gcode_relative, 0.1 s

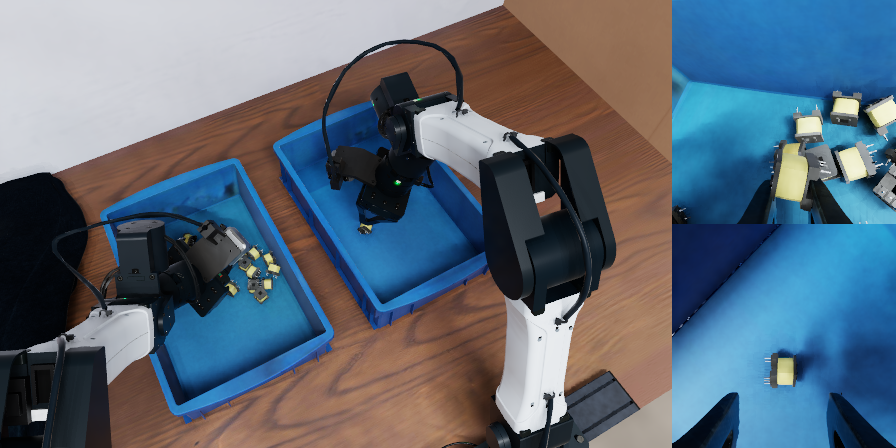R 408 -266 77, 22 25 -94, 72 -70 -1, 38. L 439 -31 53, 39 -68 -62, -92 -29 -27, 15. Camera -16 12 834, 47 -24 -85, -46 -89 0

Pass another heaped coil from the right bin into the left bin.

T1 G91 G1 X0.0 Y0.0 Z0.0 A0.0 B0.0 C0.0 S38.3
T2 G91 G1 X0.0 Y0.0 Z0.0 A0.0 B0.0 C0.0 S11.0
